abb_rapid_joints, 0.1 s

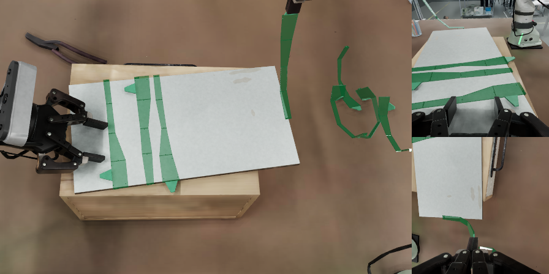R joints 29 10 3 -90 4 89 -66, 462 -206 374, -20 -3 -98, 97 15 -20, 2. L joints -54 -13 9 -157 -106 142 139, 271 112 229, -1 -86 -50, -100 1 0, 57. Camera 0 1 917, 38 -10 -92, -2 -100 10
T_ROB_R: MoveAbsJ [29.4,10.1,3.3,-90.2,3.9,89.2,-66.4], vmax, fine, tool0;
T_ROB_R: g_MoveTo 2.3;
T_ROB_L: MoveAbsJ [-53.8,-13.3,8.6,-156.8,-106.1,141.8,139.3], vmax, fine, tool0;
T_ROB_L: g_MoveTo 56.9;

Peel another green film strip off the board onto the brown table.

T_ROB_R: MoveAbsJ [25.1,-3.8,-0.2,-114.6,2.0,102.8,-73.8], vmax, fine, tool0;
T_ROB_R: g_MoveTo 0.0;
T_ROB_L: MoveAbsJ [-53.8,-12.8,8.3,-157.4,-105.1,142.6,139.0], vmax, fine, tool0;
T_ROB_L: g_MoveTo 56.3;
